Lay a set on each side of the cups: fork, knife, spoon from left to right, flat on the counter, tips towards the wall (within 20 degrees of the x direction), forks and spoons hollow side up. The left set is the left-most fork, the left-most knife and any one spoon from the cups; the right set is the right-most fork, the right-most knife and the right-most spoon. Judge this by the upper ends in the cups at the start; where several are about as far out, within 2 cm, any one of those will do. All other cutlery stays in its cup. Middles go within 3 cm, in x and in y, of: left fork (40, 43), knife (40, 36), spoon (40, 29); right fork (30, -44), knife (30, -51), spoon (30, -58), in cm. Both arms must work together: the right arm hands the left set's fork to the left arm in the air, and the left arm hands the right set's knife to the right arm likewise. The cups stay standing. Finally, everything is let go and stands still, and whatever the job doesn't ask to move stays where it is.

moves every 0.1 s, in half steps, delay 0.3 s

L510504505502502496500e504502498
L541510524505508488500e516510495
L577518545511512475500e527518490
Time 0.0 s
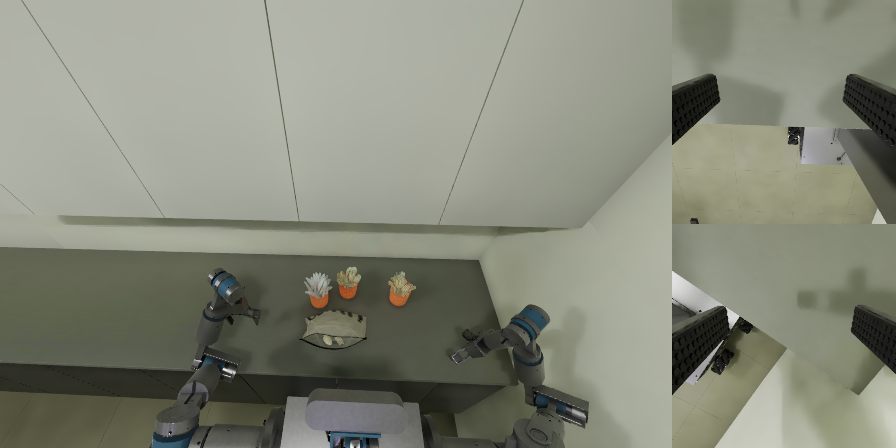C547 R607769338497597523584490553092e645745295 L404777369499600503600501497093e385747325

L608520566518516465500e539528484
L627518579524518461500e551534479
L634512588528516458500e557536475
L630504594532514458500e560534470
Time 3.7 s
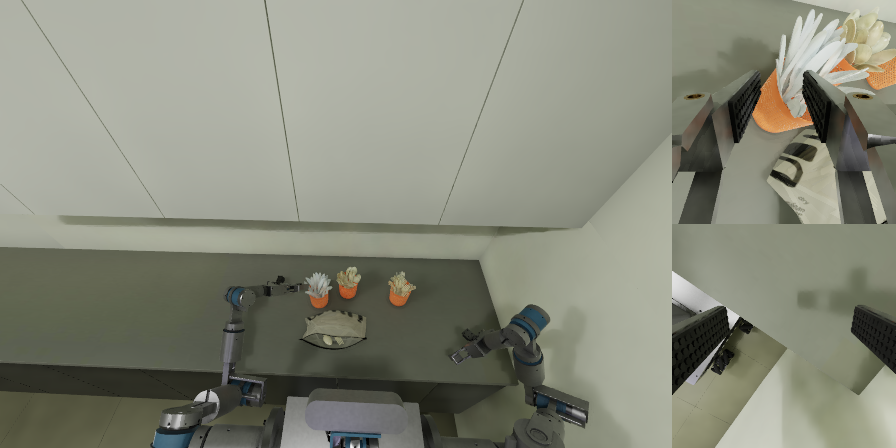C547 R607769338497597523584490553092e645745295 L459783415561565546579452463033e407764308

L500504502500498498493
L508510508
L515516511
L517518513
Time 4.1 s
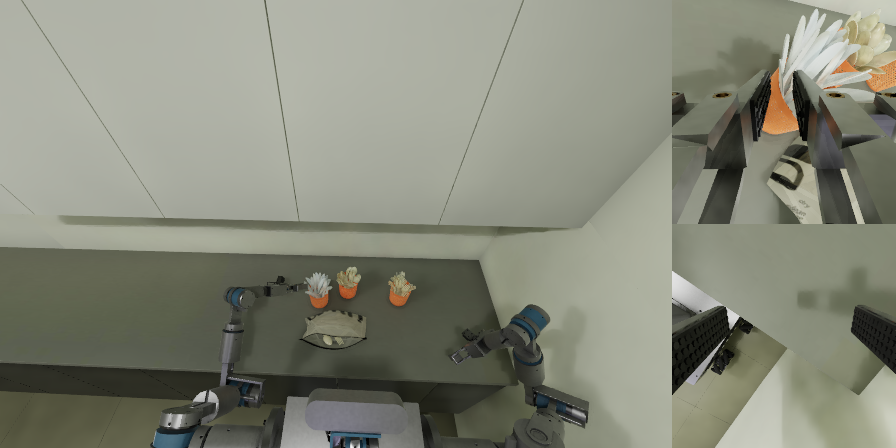C547 R607769338497597523584490553092e645745295 L459784416561564547579451463017e405765307

L515516511
L513512509e490500501
L506508506500500500494e486500501
L500502502500500500494
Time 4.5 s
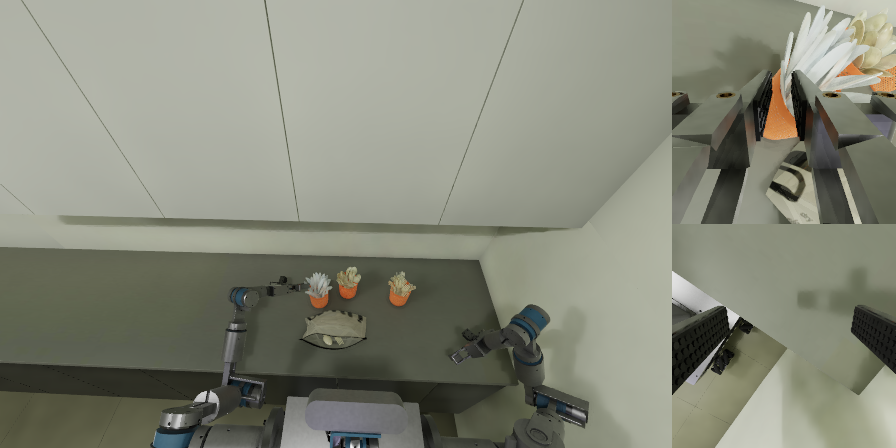C547 R607769338497597523584490553092e645745295 L462787418561564547579451464016e406765307

L500500500500500500492
L500502500500500500494
L500502500500500498495
hold
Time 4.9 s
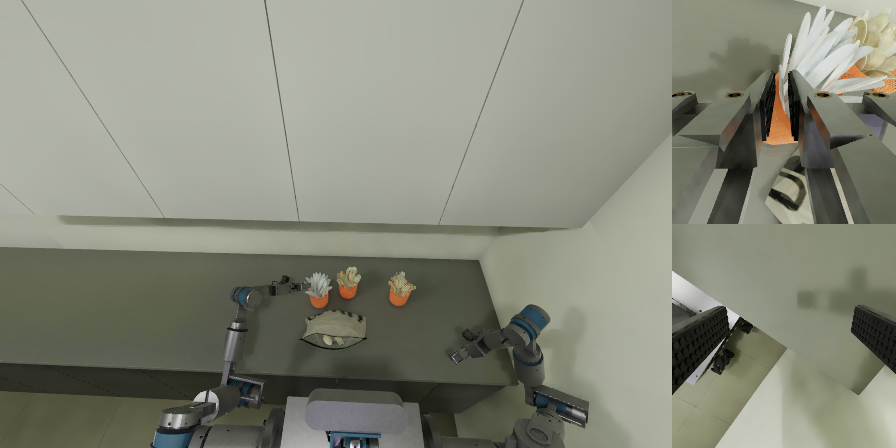C547 R607769338497597523584490553092e645745295 L463788419561564547579451464009e406764307

hold
hold
L494490504
L490478507
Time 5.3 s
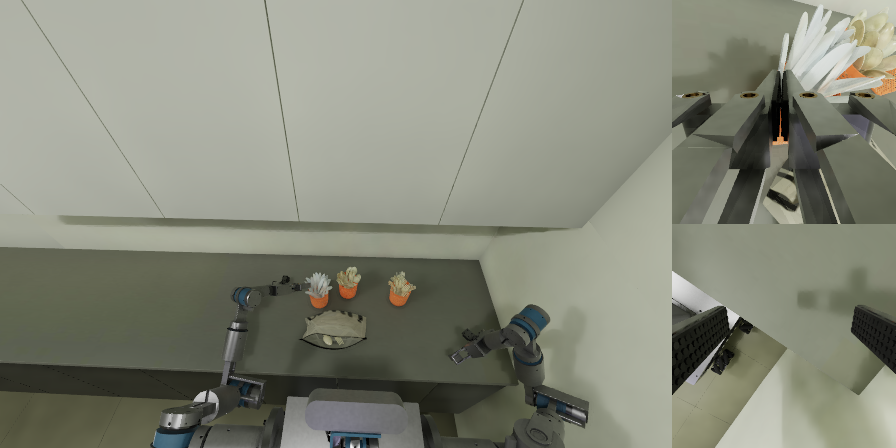C547 R607769338497597523584490553092e645745295 L464788419561564547579451463001e405764308

L490474509
L489474511
L492482506
L492482506
L490478509
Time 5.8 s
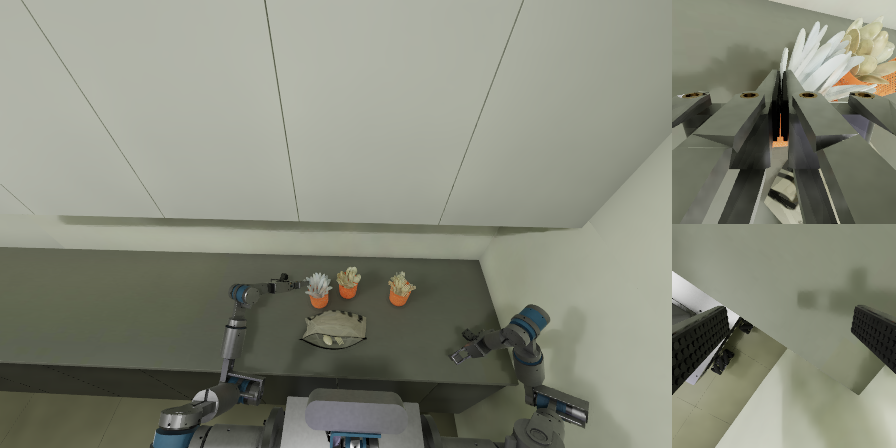C547 R607769338497597523584490553092e645745295 L462784420562564547579451463001e404763310

L491474511
L490474509
L492480506
L492482506
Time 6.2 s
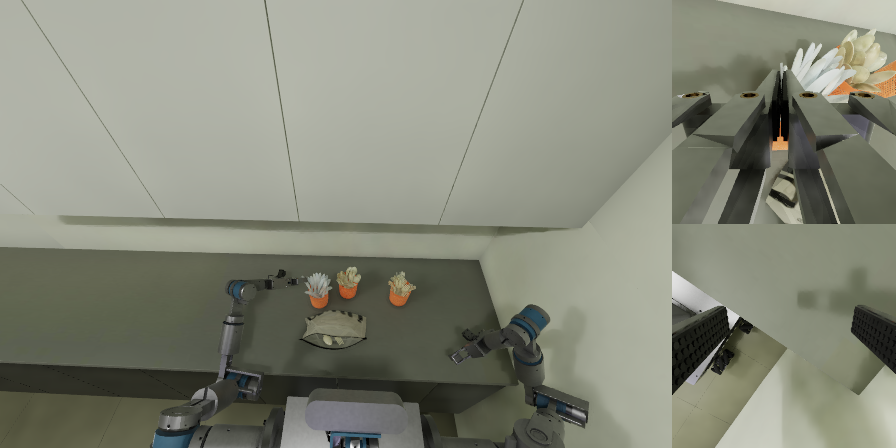C547 R607769338497597523584490553092e645745295 L460780422562563547579451463001e403761313

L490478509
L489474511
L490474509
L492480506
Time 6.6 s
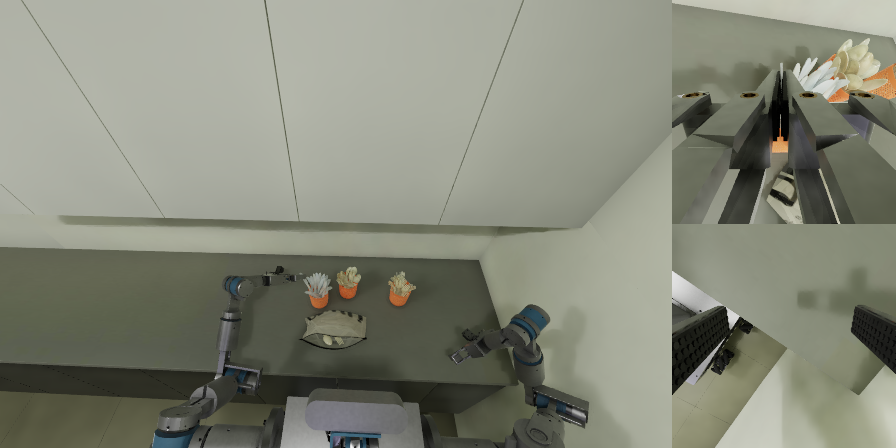C547 R607769338497597523584490553092e645745295 L459775423562564547579451463001e402759316

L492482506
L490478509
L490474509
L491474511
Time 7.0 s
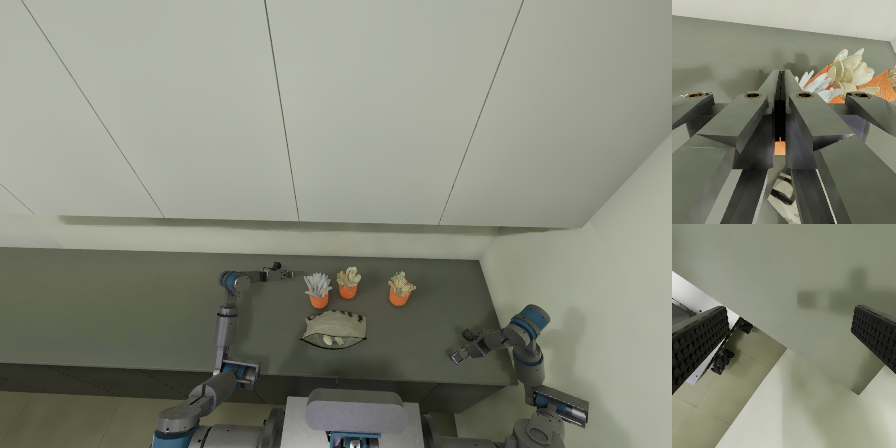C547 R607769338497597523584490553092e645745295 L457771425562563547579451463000e401756319

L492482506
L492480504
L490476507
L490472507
